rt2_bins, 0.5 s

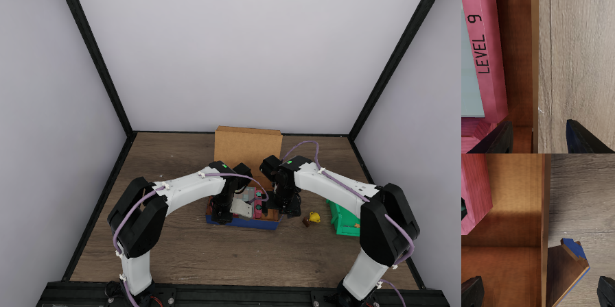R 251 -120 85, -3 2 -100, -7 -100 -1, 73. L 241 71 73, 1 2 -100, -100 6 -1, 34. Camera -130 48 804, 68 0 -73, 2 -100 1

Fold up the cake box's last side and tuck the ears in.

0 128 127 128 128 128 126 40 128 128 128 128 127 128 198
